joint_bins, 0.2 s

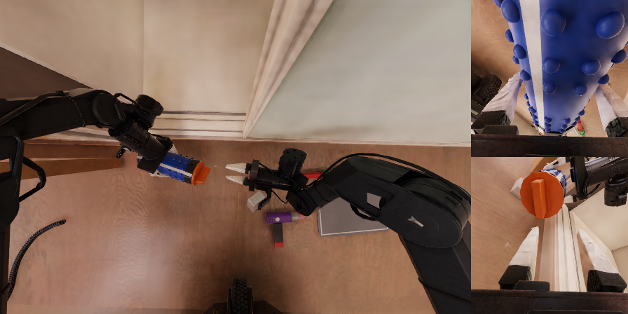R joints 28 130 -67 -71 51 -101, 297 23 164, 15 98 -15, 71 0 70, 43. L joints -11 116 -116 54 -2 -84, 323 230 133, -47 -11 -87, 85 -33 -42, 76. Camera 357 7 605, -3 0 -100, -1 -100 0

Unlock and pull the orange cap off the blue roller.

133 130 122 133 123 127 107 131 129 127 129 121 123 90
